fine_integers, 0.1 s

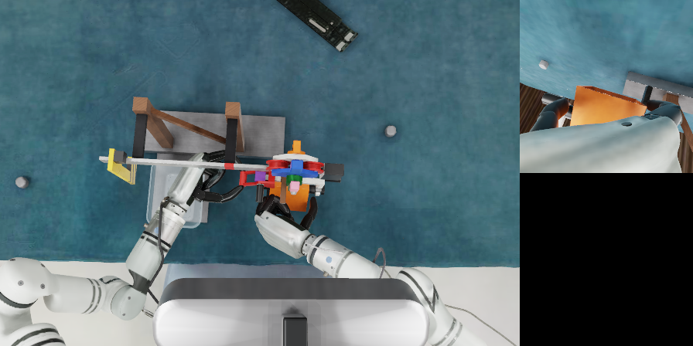R 356 -45 117, 72 -26 -65, 7 95 -30, 89, tips -1 80 132, -7 156 137, -14 82 80, -29 82 69, -48 84 66. L 389 48 182, -4 -100 4, 100 -4 -5, 26, tips -5 97 110, 14 119 137, 14 82 75, 29 81 63, 47 85 58. Camera 218 13 1135, 19 0 -98, 0 -100 0
35646,-4482,11716,-714,23031,-3957,8887,-91,7981,13172,-740,15643,13726,-1367,8221,8003,-2911,8190,6867,-4822,8426,6601,38875,4816,18218,11872,11936,-12916,2558,-468,9746,11043,1364,11884,13689,1384,8212,7550,2884,8128,6349,4679,8517,5817

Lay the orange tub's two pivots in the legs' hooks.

35623,-4433,11747,-712,23034,-3949,9600,-89,8022,13151,-746,15602,13735,-1359,8224,7981,-2911,8190,6867,-4822,8426,6600,38876,4817,18222,11873,11928,-12909,1005,-456,9703,11109,1365,11830,13672,1384,8212,7550,2884,8128,6349,4679,8517,5816
